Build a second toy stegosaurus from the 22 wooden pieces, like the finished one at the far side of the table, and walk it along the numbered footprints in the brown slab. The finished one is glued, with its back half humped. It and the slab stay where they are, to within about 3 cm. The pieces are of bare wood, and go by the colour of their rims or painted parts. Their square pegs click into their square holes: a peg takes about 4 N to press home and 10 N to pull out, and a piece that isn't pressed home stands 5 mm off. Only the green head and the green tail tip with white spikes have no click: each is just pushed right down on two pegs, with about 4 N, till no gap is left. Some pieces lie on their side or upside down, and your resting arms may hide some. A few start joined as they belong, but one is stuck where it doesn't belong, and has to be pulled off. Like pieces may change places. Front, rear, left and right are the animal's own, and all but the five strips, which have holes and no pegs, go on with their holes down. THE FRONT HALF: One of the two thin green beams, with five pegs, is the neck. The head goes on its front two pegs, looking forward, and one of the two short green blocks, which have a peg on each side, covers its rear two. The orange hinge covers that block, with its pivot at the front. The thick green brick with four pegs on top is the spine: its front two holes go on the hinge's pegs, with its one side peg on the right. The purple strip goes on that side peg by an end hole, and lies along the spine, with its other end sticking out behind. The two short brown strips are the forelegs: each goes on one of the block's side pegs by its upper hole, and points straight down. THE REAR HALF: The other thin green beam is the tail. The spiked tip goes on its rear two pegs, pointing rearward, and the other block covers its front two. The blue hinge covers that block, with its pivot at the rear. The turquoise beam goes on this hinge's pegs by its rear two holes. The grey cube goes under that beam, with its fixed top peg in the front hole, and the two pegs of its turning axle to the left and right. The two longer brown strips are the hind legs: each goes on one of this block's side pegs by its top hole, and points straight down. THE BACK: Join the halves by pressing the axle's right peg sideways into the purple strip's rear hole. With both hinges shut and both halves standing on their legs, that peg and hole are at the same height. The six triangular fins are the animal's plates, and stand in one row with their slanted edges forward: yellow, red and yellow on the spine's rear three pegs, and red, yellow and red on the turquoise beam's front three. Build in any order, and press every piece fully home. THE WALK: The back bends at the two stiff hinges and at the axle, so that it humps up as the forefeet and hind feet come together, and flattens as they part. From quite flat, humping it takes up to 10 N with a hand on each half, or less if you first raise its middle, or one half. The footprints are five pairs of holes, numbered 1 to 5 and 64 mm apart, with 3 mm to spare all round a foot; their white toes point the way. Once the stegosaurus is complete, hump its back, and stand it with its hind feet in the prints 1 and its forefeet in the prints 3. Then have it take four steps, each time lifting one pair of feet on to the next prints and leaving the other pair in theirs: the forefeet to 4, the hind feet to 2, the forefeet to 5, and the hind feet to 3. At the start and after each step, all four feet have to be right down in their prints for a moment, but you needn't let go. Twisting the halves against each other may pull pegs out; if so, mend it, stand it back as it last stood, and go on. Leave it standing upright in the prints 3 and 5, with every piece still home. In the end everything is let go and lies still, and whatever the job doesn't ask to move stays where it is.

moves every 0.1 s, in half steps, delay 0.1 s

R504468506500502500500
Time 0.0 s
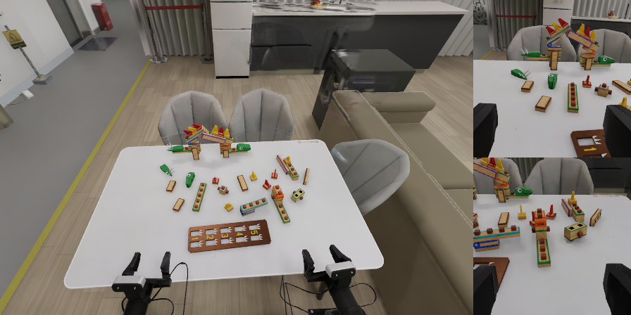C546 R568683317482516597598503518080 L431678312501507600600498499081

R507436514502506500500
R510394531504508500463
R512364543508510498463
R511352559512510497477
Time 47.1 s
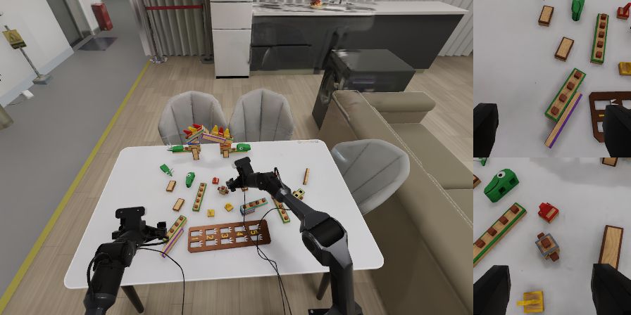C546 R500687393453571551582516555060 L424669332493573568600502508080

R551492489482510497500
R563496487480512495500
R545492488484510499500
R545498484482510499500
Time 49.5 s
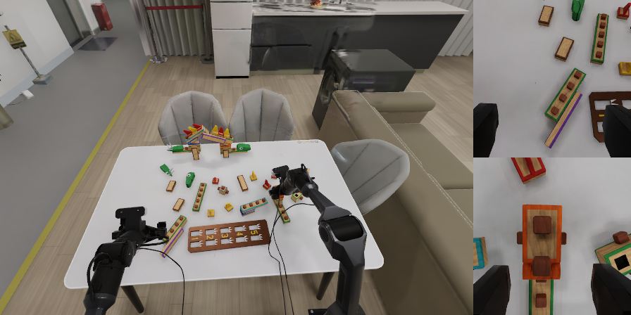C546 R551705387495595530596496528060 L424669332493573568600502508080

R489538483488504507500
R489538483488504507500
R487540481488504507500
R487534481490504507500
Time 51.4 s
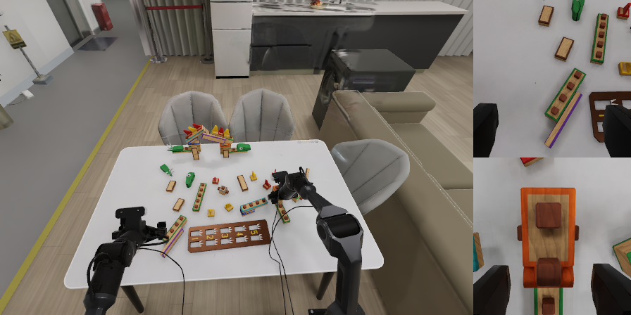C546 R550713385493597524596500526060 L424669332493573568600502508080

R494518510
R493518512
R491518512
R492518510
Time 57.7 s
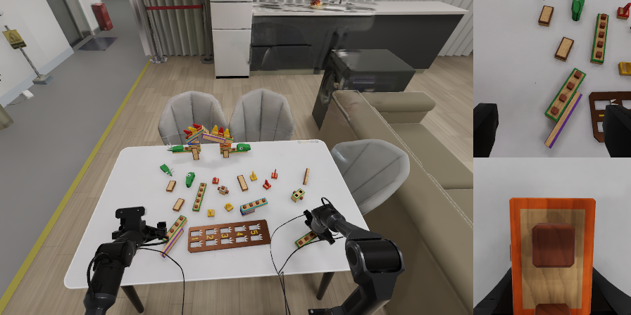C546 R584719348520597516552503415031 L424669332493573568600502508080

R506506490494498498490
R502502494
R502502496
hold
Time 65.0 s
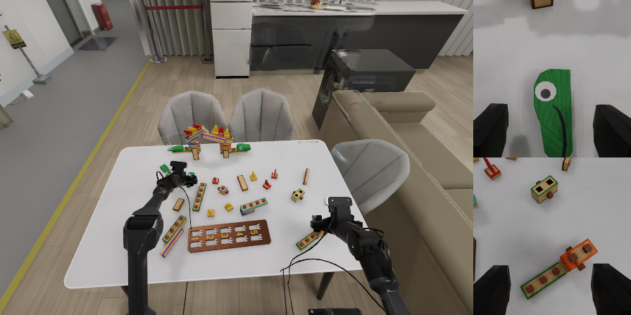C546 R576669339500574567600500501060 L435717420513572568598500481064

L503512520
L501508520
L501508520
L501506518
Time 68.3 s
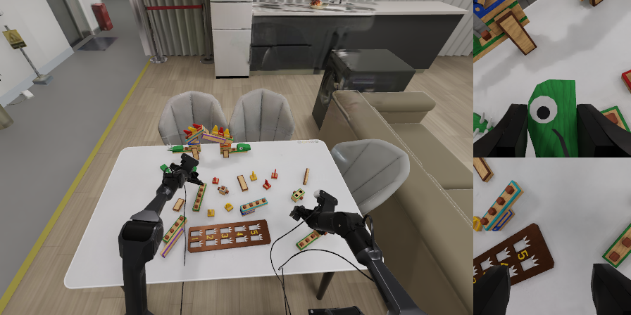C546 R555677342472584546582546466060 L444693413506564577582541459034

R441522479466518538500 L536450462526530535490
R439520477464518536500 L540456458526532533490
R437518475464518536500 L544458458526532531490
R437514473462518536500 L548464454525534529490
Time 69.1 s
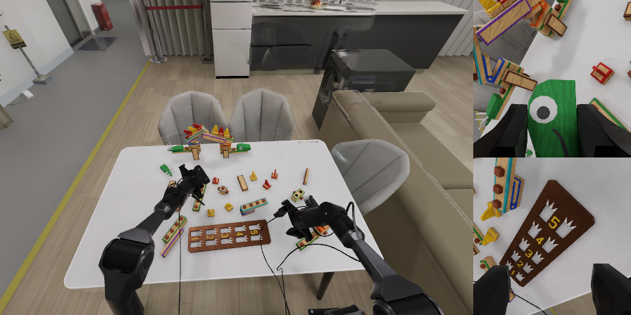C546 R539684341453584528551551431060 L457680395517550585546573449034

R438504463456516534500 L561494437521540521490
R452498466467508524500 L546500456515528513490
R454496464469508524500 L546506454513528513490
R450494461465508526500 L549510446513532513490
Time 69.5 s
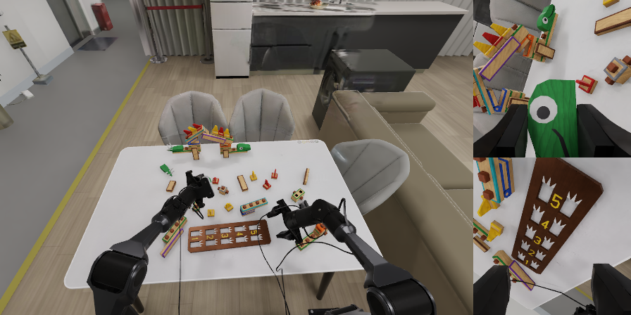C546 R533686340447582520538545419060 L465678386527544586528581449034

R456494462469506524500 L542512454510528508490
R454492462467506524500 L547516448512530509490
R452492462465508524500 L549520440510530506490
R454490460465506522500 L545522446508528506490
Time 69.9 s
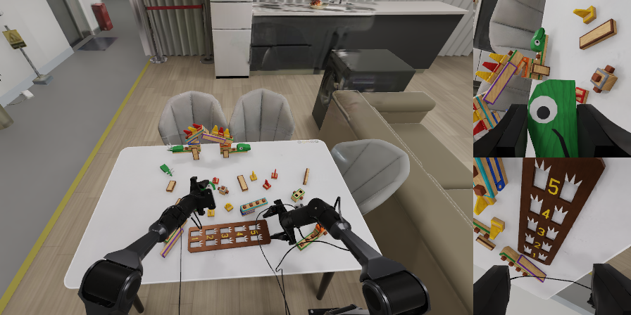C546 R527687340441580515526537411060 L471678376537541583514586451034

R452488460465506524500 L545524442508530506490
R452486460463506526500 L547528434508532506490
R454484458465504524500 L545530436508530504490
R452482458465504524500 L543534432508530504490
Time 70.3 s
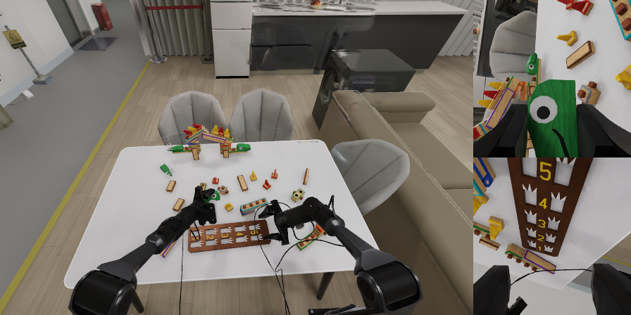C546 R523689339437577510516525405060 L477678366548539579502589455034

R452480458463504524500 L544536430508530504490
R452478456463504526500 L542536430506530504490
R452478456461504526500 L540540428504530502490
R450476453461504526500 L538544424504530500490
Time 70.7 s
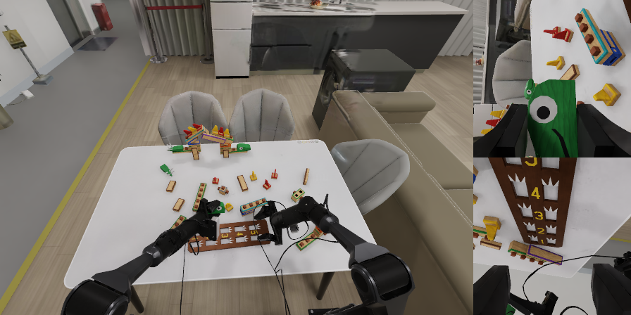C546 R518690339432574505506513401060 L482681354558536573491592461034

R452474454463504526500 L534544426504528500490
R448472453459506526500 L532548428504528498490
R448470453457506528500 L527548433502526498490
R454468454463502526500 L523542449500518496490
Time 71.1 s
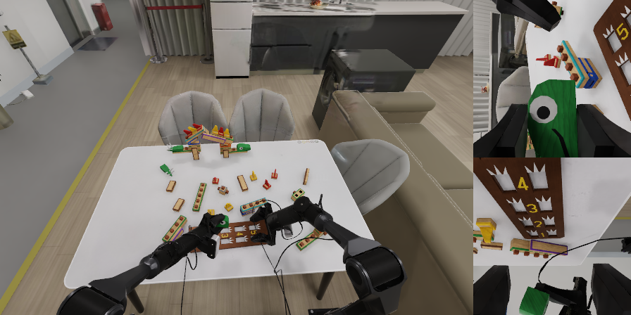C546 R512692338428570501496497400060 L486685342568534565484593468034

R458466454467500524500 L518542459498514496490
R458466456469498524500 L514544465498512494490
R460464456469496522500 L509544472496508494490
R464464454473496523500 L507548480494504494490
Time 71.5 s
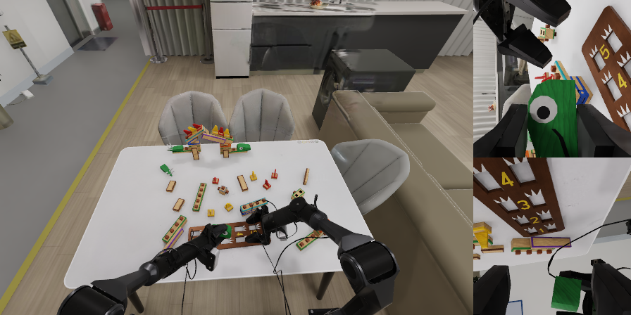C546 R508693338426567498490486401060 L488688335574531560481595474034

R466462454475494523500 L504548490492500496490
R468462454477494523500 L502546494490500496490
R472462455479492521500 L500542496490500496490
R472462455479492521500 L500536496490498496490
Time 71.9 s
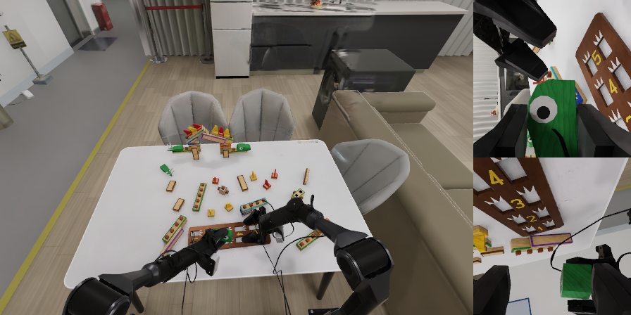C546 R506694338424565496487480403060 L489691334575531559481595475034

R470464454479492521500 L500532498490498496490
R468466454481492521500 L498528500490496496490
R470462454483492519500 L500528500490498496490
R476460457485490519500 L500528500488498495490
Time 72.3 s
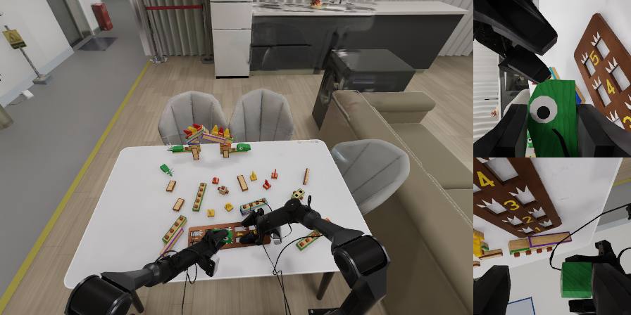C546 R504695337423564495487476404060 L489691334574531559481595475034

R482458459487490517500 L502528498488498495490
R484458459487490517500 L500522500490498496490
R484456459487490519500 L500514500494498496490
R484456459489490519500 L500506500
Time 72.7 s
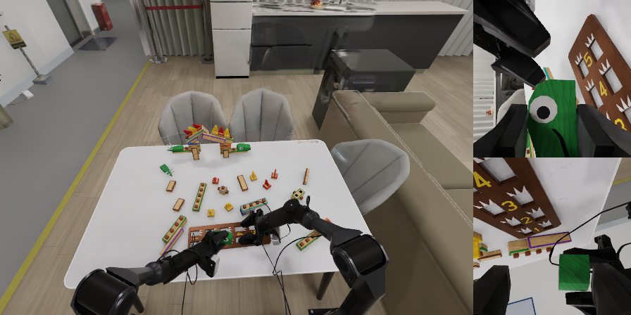C546 R503695337423563494486474404060 L489694333575532558482594472034

R486460461489490517500
R492468464491490512500
R496478470494490508500
R497488476496492506500
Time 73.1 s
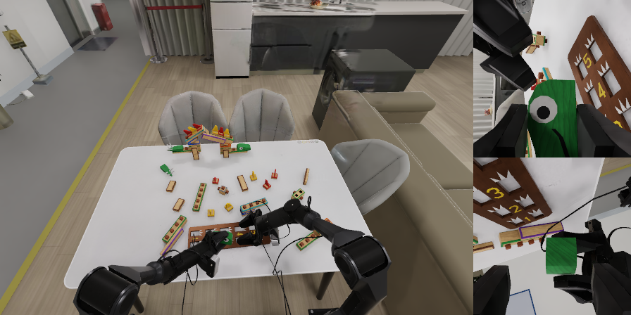C546 R502690334419558491490471405060 L489695333575531559483594471034

R499496486496496504500
R500498494
hold
hold
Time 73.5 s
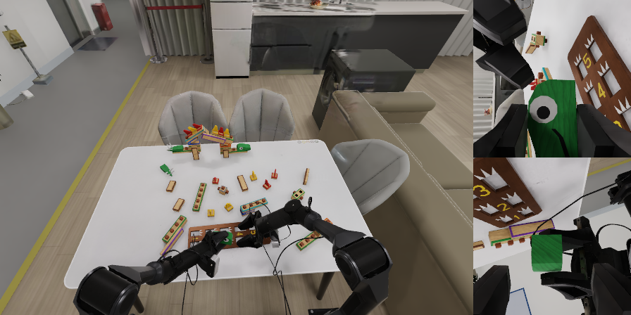C546 R501690332418557488492469405060 L489695333575531559483594471034

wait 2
R490506499
R480514499
R470520498502500500500
R468528500
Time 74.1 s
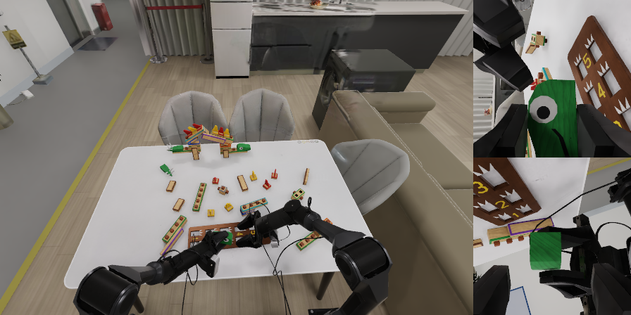C546 R499690332418556488493470405060 L489695333575531559483594471034

R476528503
R480528503
R482526505
R482524503502502498500
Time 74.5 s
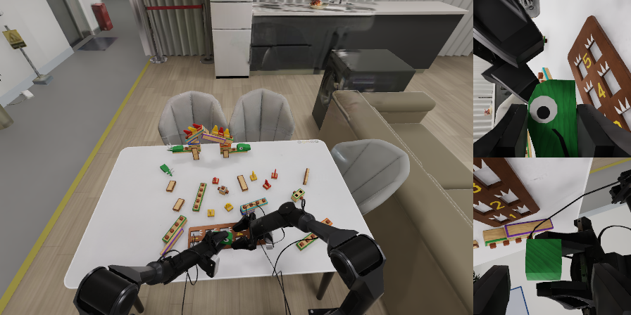C546 R496692331418556488493470405060 L489695333575531559483594471034

R482522503
R482520503
R484522501
R486522501
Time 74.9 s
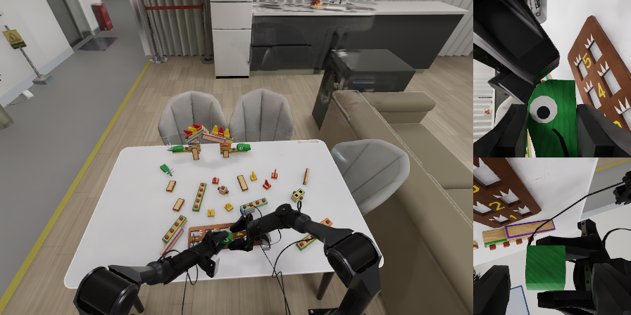C546 R493694331417555489493471405060 L489695333575531559483594471034

R490518501
R494514502
R496510504
R498510502
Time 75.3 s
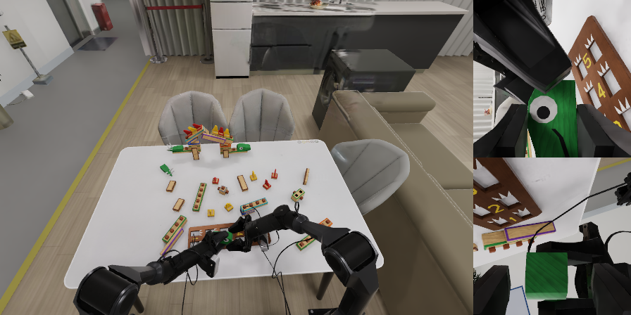C546 R492695331417556490492471405060 L489695333575531559483594471034

R498510502
R498508502
R498504502
hold
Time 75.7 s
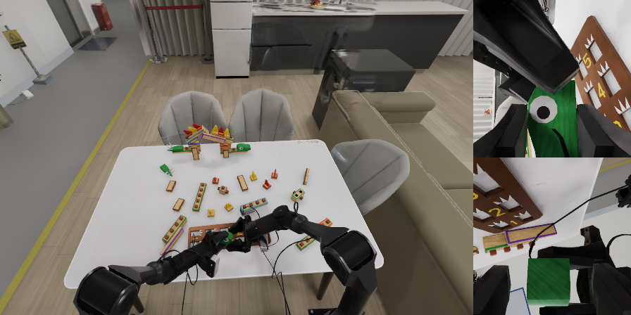C546 R492697331418556489492470405060 L489695333575531559483594471034

hold
hold
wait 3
R500500500500500500460
R500502498500500500460 L500500498
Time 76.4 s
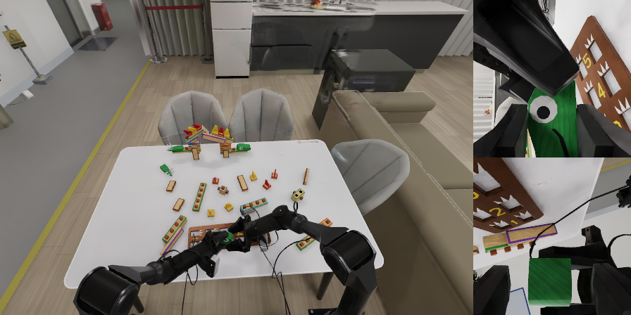C546 R492697331418556490492471405046 L489695333575531559483594471034

R500502498500500500460
R500502498500500500470
R500500498500500500471 L498502500500500500522
R500502500500500500471 L498502500500500500522
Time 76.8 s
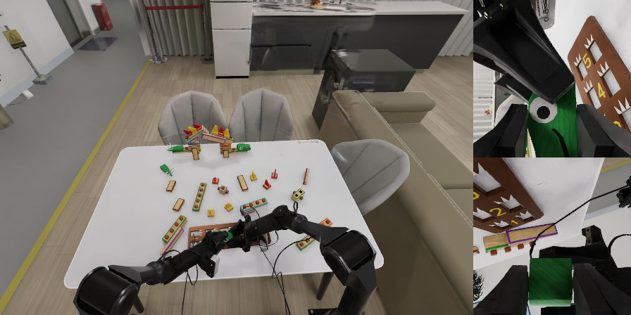C546 R492697331418556490492471405031 L489695333575531558483594471036

R500502500 L494500496500500500518
R502500498 L488498491
L481494487
L475488483
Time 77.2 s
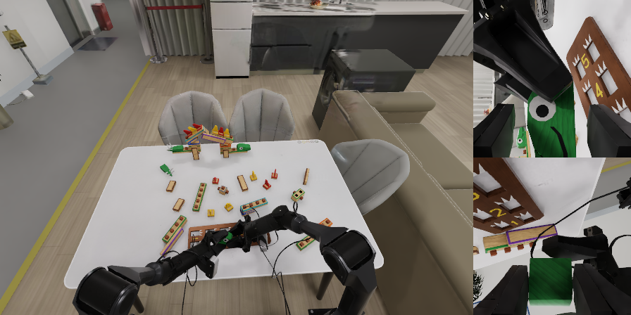C546 R492697331418557490492471405031 L488694332575531558483594471054

L475488481
L477492481
L479494485
L485496489
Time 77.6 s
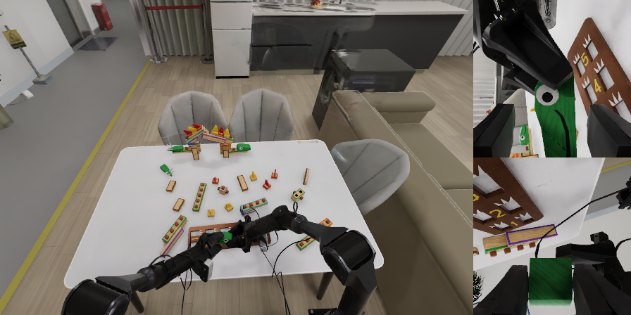C546 R492697331418557490492471405031 L484692329575531558484594471054

L486496491
L486498491
L484498491
L484500491
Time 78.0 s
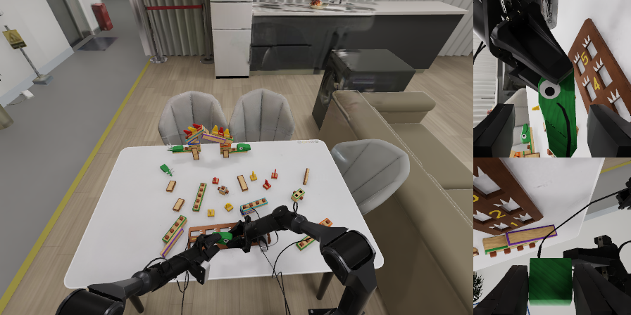C546 R492697331418557489492471405031 L482691328576530558484595472054

L488500493
L492504498
L494504500
L494504502
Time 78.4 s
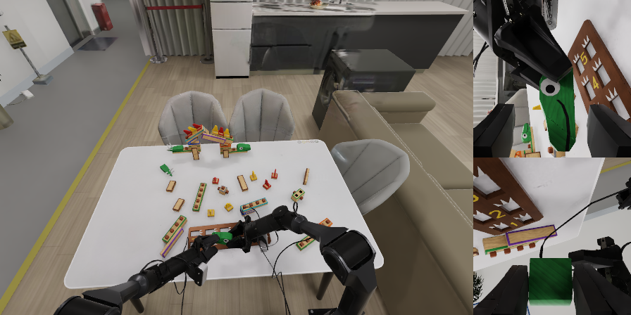C546 R492697331418557489492471405031 L481691327576530558484595472054

L496504502
L496504502
L496504502
L496504502
L498504502
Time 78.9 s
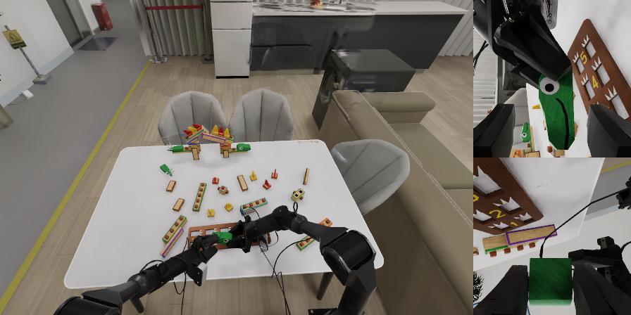C546 R492697331418557490492471405031 L481691327576530558484595472054

L498504502
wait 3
L482482493498500498500
L465460484500498494500
R518510499506494498490 L444454489496490496500
R536520496512488497490 L432462497490482501500
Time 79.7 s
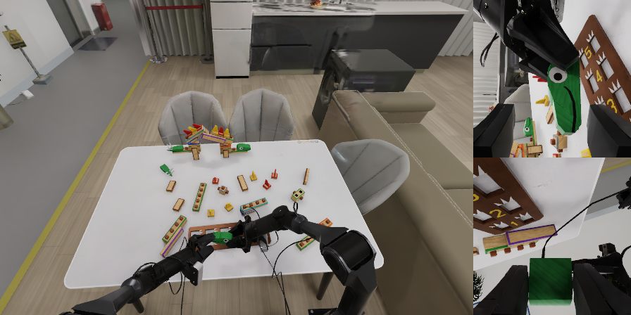C546 R492697331418557490492471405031 L475685326574528560487595472054

R534518496512488497490 L446478503488482501500
R539536484518480493490 L445480525490474501500
R541550476524472491490 L440476545492466502500
R535546476522474493490 L446478545494468502500
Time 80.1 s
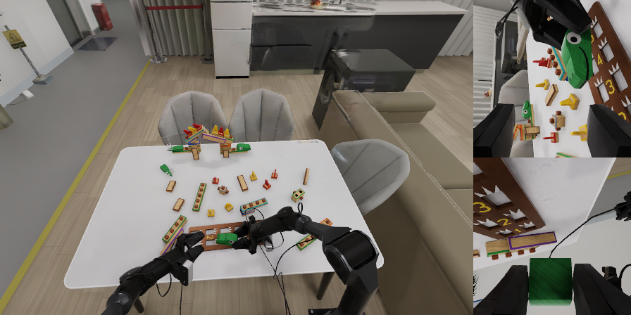C546 R499701330420559489498479402031 L467682327567532567489593466054

R537548474520472495490 L441472551494464498500
R540554470520468495490 L437468557496460496500
R535548472516472495490 L443470551498464496500
R534548470514474495490 L439466553498462494500
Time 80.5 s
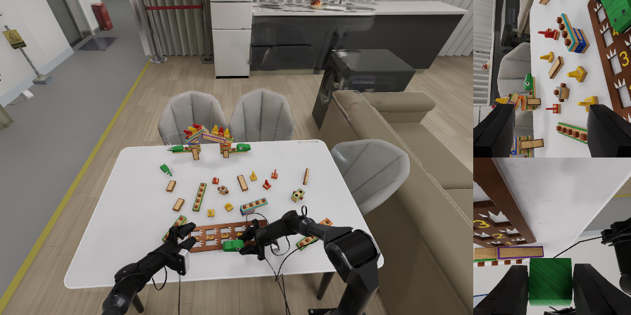C546 R504707327423562486511491401031 L459678333556534576495593462054

R532546468512474495490 L433458559500456492500
R525540471508478496490 L441462551500462492500
R525540471508478496490 L435458551501460490500
R526540469508478496490 L433452549503458488500
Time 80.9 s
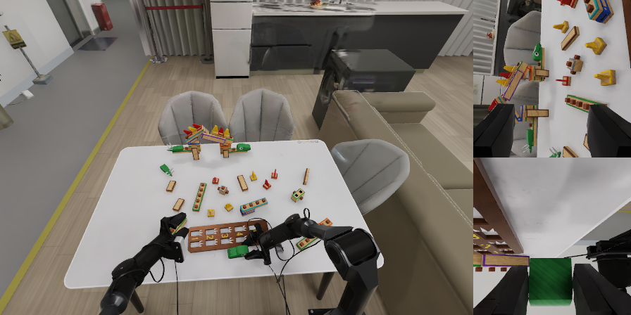C546 R508710325424563484519498402031 L452673340543532584504592462054

R521534473504480496490 L444460541503464490500
R517538475502482496490 L438458539503460488500
R517544477500484496490 L432452539503458486500
R513538479500488498490 L444460531503466488500
